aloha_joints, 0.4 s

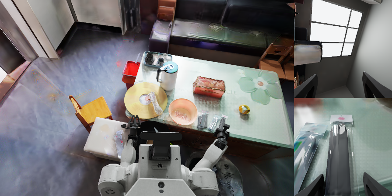R joints 7 6 -40 111 12 -42 21, 468 -545 14, 77 -35 -53, -41 -91 0, 55. L joints -20 5 -8 -107 104 6 33, 504 162 127, 86 -9 50, -45 30 84, 62. Camera -123 47 1382, 54 2 -84, 4 -100 0
[-0.343, 0.090, -0.134, -1.865, 1.819, 0.101, 0.583, 0.69, 0.124, 0.105, -0.692, 1.934, 0.201, -0.734, 0.366, 0.61]

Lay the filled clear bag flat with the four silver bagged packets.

[-0.343, 0.090, -0.134, -1.865, 1.819, 0.101, 0.583, 0.71, 0.142, 0.085, -0.683, 2.035, 0.179, -0.828, 0.365, 0.62]
